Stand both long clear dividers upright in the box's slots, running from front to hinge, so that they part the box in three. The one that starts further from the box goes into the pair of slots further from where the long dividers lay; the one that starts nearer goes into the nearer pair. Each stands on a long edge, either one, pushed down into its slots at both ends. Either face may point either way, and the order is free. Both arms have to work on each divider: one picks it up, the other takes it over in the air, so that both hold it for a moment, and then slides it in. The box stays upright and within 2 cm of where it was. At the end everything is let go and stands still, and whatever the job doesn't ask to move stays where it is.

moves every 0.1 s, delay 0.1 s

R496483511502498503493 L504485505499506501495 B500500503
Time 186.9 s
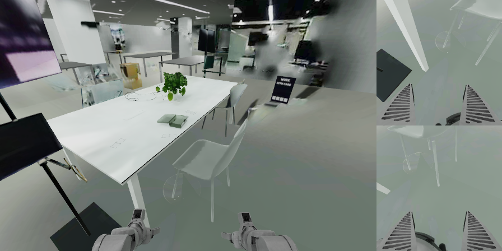C530 R557716348498588548600502501119e551609232 L446713353501585552600499500119e435609233 E500530

R491466521503495506493 L508470509498513502495
R491458527504494507487 L506462514498515503491
R493457529505495506492 L503461515498515503494
R493457529505495506488 L503461516499515503491
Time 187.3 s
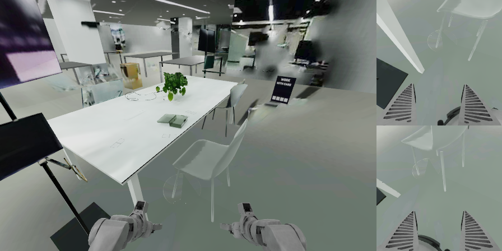C530 R553704355487585551599510508104e555610234 L451703355509587548599499483110e427608238 E500530

R492457529504495507492 L503460516499515503494
R493456529504495507487 L505461515498516502491
R492456529505494507492 L505460516498516503494
R492456529505494507488 L503459517499515503491
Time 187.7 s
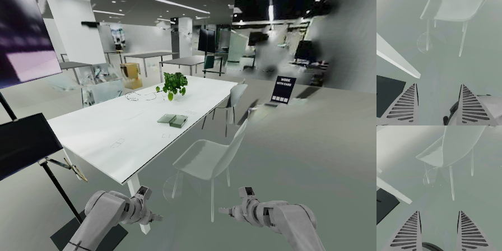C530 R548687365475580554597520516087e560611241 L454688359517589542592501461098e414602251 E500530

R492456529505495506492 L504459517499515503494
R492455530505495506488 L498459518498514505491e448432558
R491455529505494507492 L496455519498516506494e458429560
R493456529505494507488 L491448524499516506492e469429556
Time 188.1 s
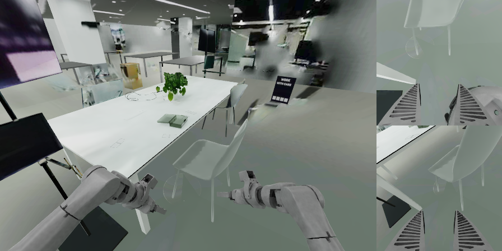C530 R544670376462574556593528525070e566610250 L462676360526591533581498442086e400586267 E500530

R493457528504495507492 L487447533502514505494
R493457529504495507488 L500452526501514503491
R492456529504495507492e519490531 L502452525501514503494
R493456529505495506487e519488530 L503452526501514502492
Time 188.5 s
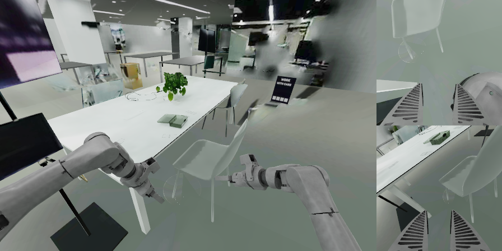C530 R538651388448564556586537536050e572607263 L463659366527594522564500423073e392560286 E500530

R496457529505495505492 L504451527501514502494e502445531
R490456528505494507488 L505451527501514502491e506446529
R489455529505494507492 L506447530502514502494
R489456529505494507487 L507448527502515501491
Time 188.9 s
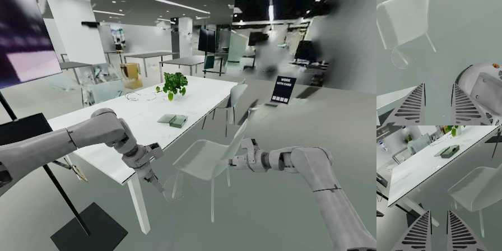C530 R536636397440557556580542543035e577602273 L465646370529595514549498413063e394544297 E500530

R489455529505494507492 L511451523501515501494
R494472518503497504500 L507468518501509501500
R499488507e506494507 L504483512502503500500
R498498501e506498501 L500496505
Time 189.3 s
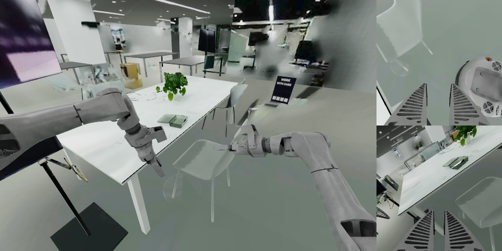C530 R533623405433550555574545550023e580597283 L468632376529595509534498406055e398532303 E500530

L500499502
L500499502
L500499502
L500499502
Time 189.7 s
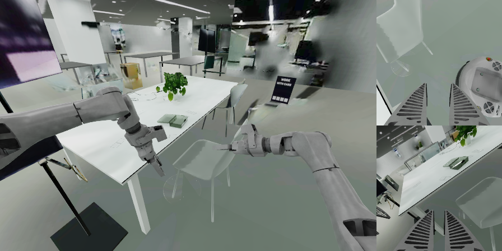C530 R533623405433550555574545550023e581597283 L468632377529595509534499406055e398532304 E500530

L500499502
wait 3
B505501500
B510501500
B515501501
B519502501
B521502501
B521503501
B522503501
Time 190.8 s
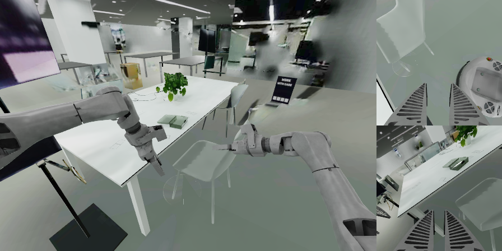C530 R535623407432550554573545551023e585596285 L470631378529595510535499406055e402531303 E500530

B522503500
B522503501
B522503501
B522504501
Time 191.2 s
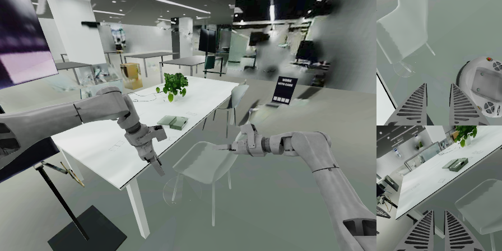C530 R534617405433550555574545550023e583591282 L470626376529595510534499406055e400526302 E500530

B521504501
B521504501
B521504501
B522503501
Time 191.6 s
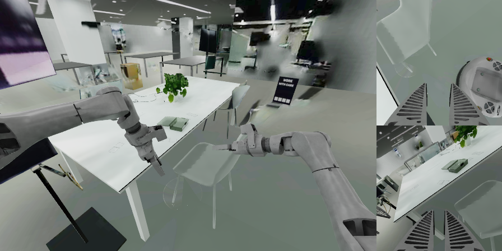C530 R535622406432550554573545551023e585596284 L471631377529595510535499406055e402531302 E500530

B522503501
B522503500
B522503500
B522504501
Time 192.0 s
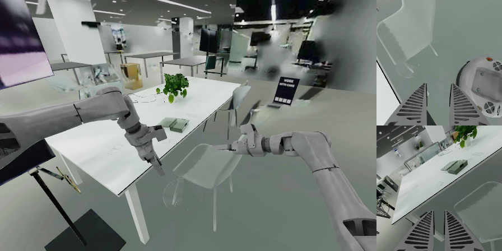C531 R534625405433550555574545550023e583599282 L469634376529595510534499406055e400534302 E500530

B522504501
B522504501
B522504501
B521503501
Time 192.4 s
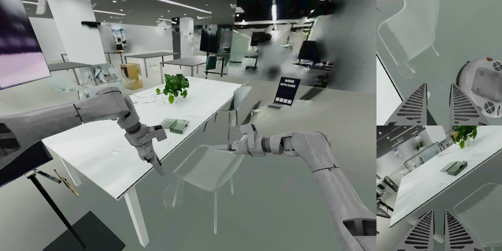C531 R536625407432550554574545550023e586599284 L472634377529595510535499406055e403534303 E500530

B521503501
B521503501
B522504500
B522504501
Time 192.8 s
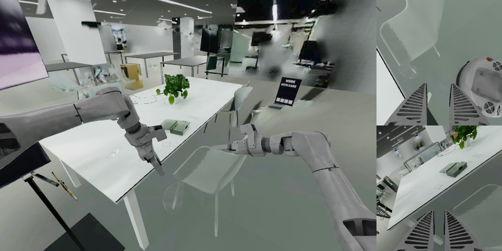C530 R532626404432550554574545550023e582600282 L468635375529595510535499406055e399535301 E500530

B522504501
B522504501
B522504501
B522503501
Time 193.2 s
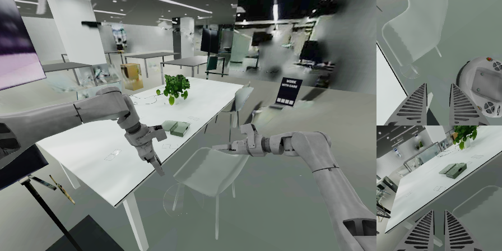C529 R535624405432550554574545550023e585598283 L471633376529595510535499406055e402533302 E500530

B522503501
B522503501
B521503501
B521504500
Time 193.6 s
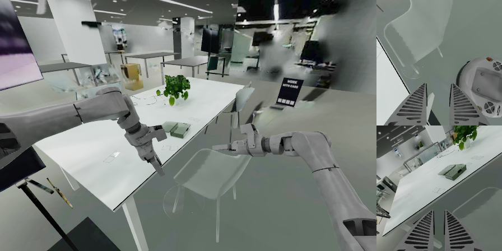C530 R534622407433550555574545550023e583596285 L469631378529595510534499406055e400531305 E500530

B521504501
B522504501
B522504501
B522503501
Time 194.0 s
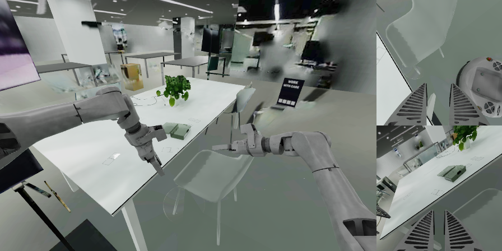C530 R536624408433550555574545550023e585598285 L472633379529595510534499406055e402533305 E500530

B522503501
B522503501
B522504500
B522504500
